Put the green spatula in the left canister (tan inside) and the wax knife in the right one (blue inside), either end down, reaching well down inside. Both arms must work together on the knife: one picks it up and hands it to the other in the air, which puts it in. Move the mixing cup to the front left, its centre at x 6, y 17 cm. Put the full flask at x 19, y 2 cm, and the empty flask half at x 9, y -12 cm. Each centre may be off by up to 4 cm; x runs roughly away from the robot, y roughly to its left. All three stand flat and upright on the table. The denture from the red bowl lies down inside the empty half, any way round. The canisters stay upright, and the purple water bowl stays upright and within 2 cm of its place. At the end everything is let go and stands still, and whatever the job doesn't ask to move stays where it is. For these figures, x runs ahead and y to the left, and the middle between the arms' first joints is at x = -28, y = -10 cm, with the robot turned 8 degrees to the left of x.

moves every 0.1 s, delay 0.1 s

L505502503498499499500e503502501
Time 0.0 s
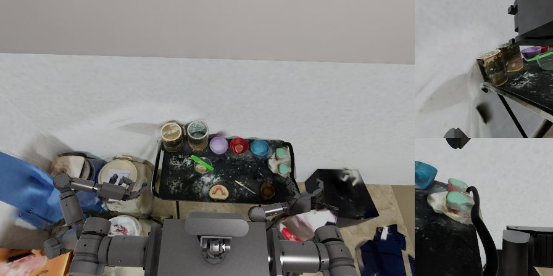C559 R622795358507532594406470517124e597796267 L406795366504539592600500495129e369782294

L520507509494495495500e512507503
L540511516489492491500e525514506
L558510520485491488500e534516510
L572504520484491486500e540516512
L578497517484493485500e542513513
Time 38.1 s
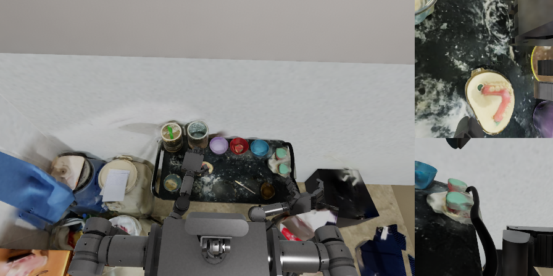C559 R622795358507533594406470517124e597796267 L496810392521598497475509596053e450782273

L503465492500500499486
L503465491500500499478
L501482495499500499509
L501497498
hold
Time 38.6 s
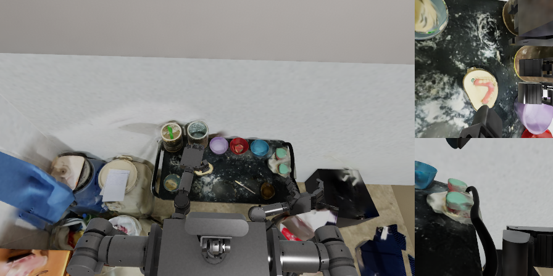C559 R622795358507533594406470517124e597796267 L497797390523597497474509596035e462772266

hold
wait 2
L500498501501500500500e498502501
L501491504503499498500e496504502
L502482507505499495500e494506504
L503473509506499493500e493507506
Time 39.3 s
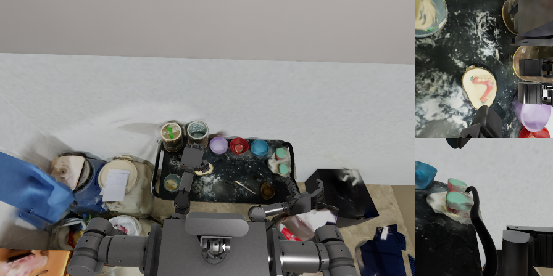C559 R622795358507533594406470517124e597796267 L498794391527596499474508596035e461773268

L504466510508499491500e490509509
L506460510509499488500e485513512
L506457509509500488500e483514515
L508455507509502486500e481514517
L509456504508503485500e479515520
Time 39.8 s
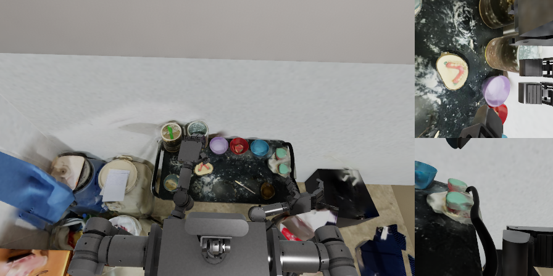C559 R622795358507533594406470517124e597796267 L501772395547587514474499597035e453779275

L509459501507504485500e476514523
L511463499506505485500e474513526
L511469498504506486500e473510528
L511475497502508488500e473507530
L512480496500509490500e472504532
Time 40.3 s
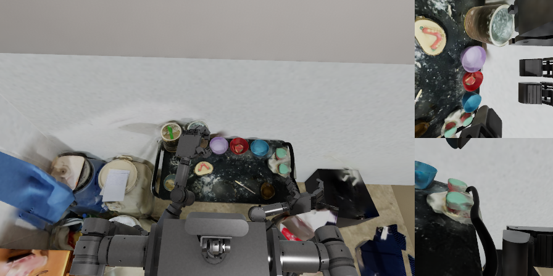C559 R622795358507533594406470517124e597796267 L507754395570570513484497599035e440785289

L512487495497509491500e471501533
L510494495496509493500e471499532
L508499496495508495500e471496531
L507504497494507497500e473493530
L505508498493507499500e475492527
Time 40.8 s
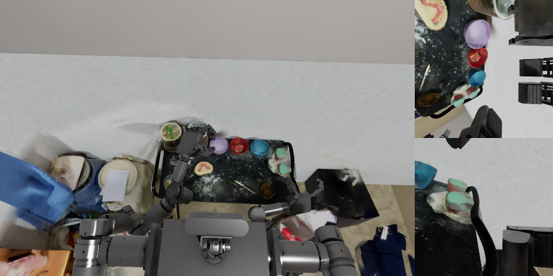C559 R622795358507533594406470517124e597796267 L512751392579561496499507600036e426785306

L502510498493506501500e477491524
L500511499493504501500e479491520
L499512500494503501500e482491517
L498510500495503502500e485492513
L497507500496502502500e489494510
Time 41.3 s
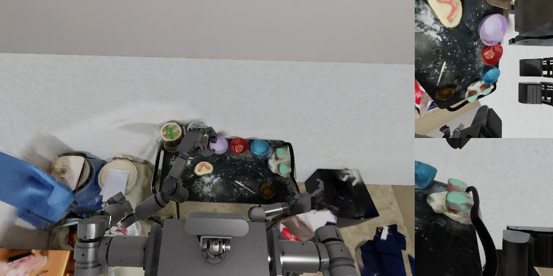C559 R622795358507533594406470517124e597796267 L512757391576562482507519598036e417780316

L499504500e493497505
Le497499501
hold
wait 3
R499501501499499500500e501500499
R497505503495497500500e502500497
